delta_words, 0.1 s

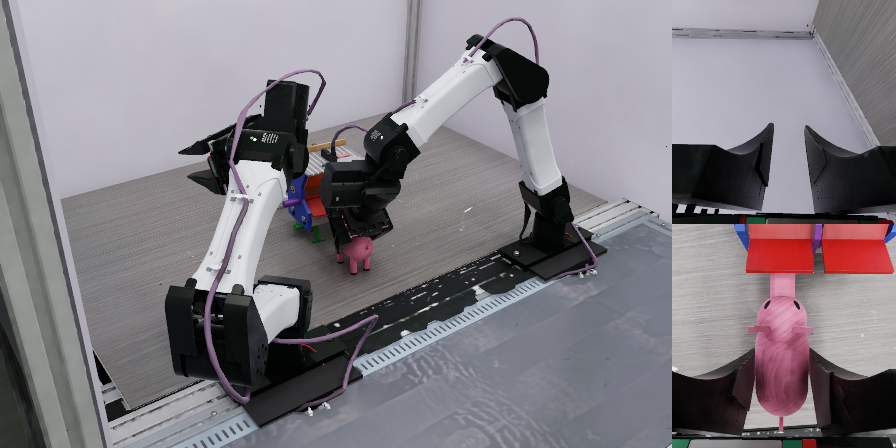R 31 696 1130, -34 74 58, 87 1 50, 52. L -212 450 959, -68 26 68, 26 96 -11, 35. Camera 745, 0 50 86, 100 0 0

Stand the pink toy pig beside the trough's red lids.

R left 8 up 2 away 5 tipleft 1 close 41 L tipaway 0 open 1
